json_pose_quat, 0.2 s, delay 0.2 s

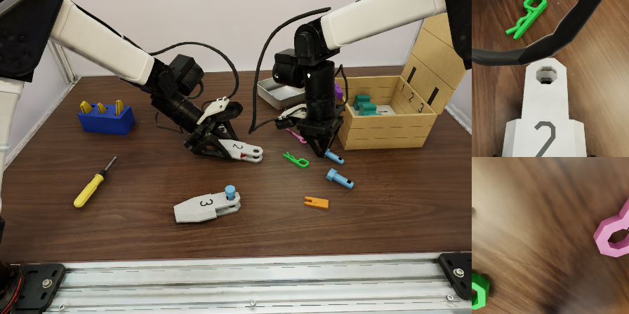R 291 -175 24, -11 -17 -98, 80 -60 2, 20. L 307 34 24, -21 -75 -63, -94 33 -7, 49. Camera -215 10 454, 75 1 -66, -1 -100 -3
{"right": {"position": [0.291, -0.175, 0.024], "rotation": [0.054, 0.890, 0.444, -0.088], "gripper": 0.020}, "left": {"position": [0.307, 0.034, 0.024], "rotation": [0.333, 0.512, -0.743, 0.274], "gripper": 0.049}}

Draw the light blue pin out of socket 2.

{"right": {"position": [0.274, -0.193, 0.017], "rotation": [0.073, 0.879, 0.451, -0.137], "gripper": 0.016}, "left": {"position": [0.288, 0.032, 0.015], "rotation": [0.373, 0.502, -0.738, 0.253], "gripper": 0.005}}
